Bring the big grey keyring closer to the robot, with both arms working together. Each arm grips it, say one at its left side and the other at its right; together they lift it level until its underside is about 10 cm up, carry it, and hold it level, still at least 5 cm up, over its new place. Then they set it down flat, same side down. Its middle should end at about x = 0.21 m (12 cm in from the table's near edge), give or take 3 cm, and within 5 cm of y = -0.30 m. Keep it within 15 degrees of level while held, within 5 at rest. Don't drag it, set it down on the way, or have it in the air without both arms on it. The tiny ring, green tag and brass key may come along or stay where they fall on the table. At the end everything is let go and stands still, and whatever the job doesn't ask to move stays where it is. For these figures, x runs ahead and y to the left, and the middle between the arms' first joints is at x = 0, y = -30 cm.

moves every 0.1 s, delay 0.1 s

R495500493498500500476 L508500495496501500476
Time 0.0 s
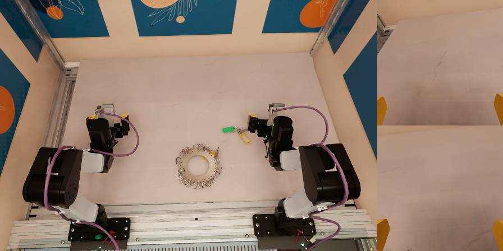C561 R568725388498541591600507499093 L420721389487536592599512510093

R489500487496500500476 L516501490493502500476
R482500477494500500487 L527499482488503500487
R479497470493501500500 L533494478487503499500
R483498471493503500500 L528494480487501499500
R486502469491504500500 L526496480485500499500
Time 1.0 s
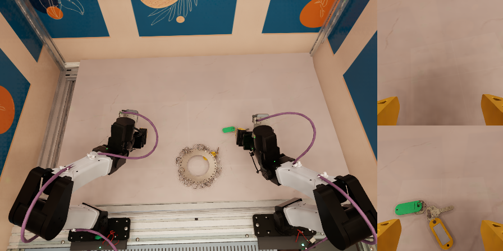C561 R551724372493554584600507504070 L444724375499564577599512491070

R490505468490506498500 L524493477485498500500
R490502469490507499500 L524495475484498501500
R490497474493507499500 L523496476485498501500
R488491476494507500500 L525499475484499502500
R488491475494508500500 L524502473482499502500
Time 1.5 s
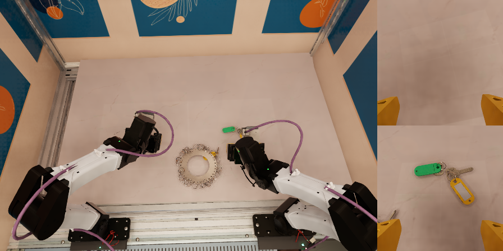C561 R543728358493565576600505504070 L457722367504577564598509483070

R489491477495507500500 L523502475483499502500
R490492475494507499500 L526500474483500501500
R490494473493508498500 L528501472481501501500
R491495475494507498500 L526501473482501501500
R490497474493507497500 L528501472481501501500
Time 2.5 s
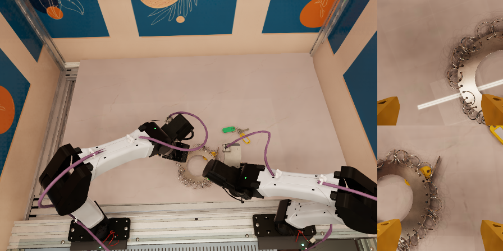C561 R526727338493578562600508501070 L481723351507595532596502473070

R498494490499504496500 L511499484490500502500
R498494492499504497500 L511499485491500502500
R501495494500503497500 L508498486492500502500
R503495495500503496500 L506498488492500502500
R502495495500503496500 L506498488493500502500
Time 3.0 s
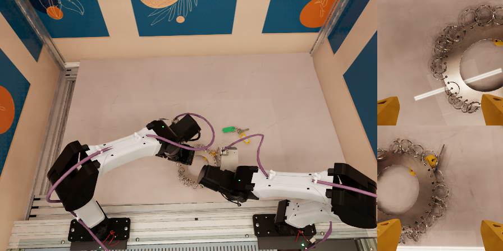C561 R524727334494580559600508499070 L486724348508597523596499471070

R500494495500502497500 L506498489493500502500
R500495495500502497500 L506498488493500502500
R502495496500502497500 L504498490494500502500
R504496498500502496500 L501498492495499502500
R505495500501502496500 L499498493496499503500
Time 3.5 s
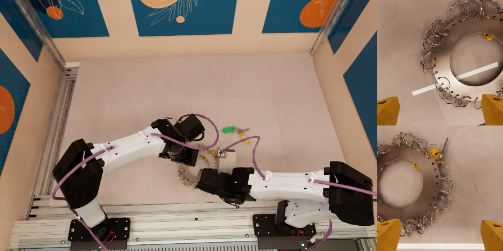C561 R522727332494581558600508498070 L489724346509598518595497470070

R505495500501501496500 L499498494497499503500
R504495500501501496500 L499498495498499502500
R504495500501501497500 L499498495498499502500
R504496501501501497500 L499498496
R505498501501501497500 L499498498
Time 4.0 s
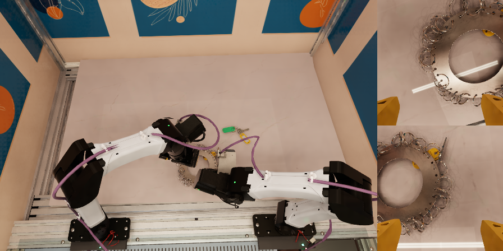C561 R522726331496582558600507497070 L489723344507598517596498471070

R504498502 L498500498
R502499502
hold
hold
hold
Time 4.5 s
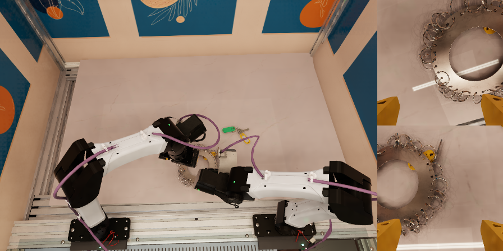C561 R523726331498581558600504497070 L488723344507598516596498471070

hold
R495507508 L499510505
R492514516 L498519511
R489523525 L497531515
R486525528501498503500 L497538516
R486521520501496504500 L497531515
